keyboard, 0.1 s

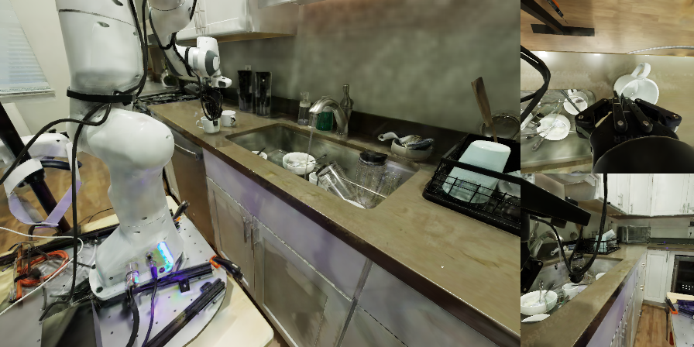R -221 280 996, -4 99 10, -63 -10 77, 7. Camera 337, 0 49 87, 100 0 0

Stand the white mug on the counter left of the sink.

> x3
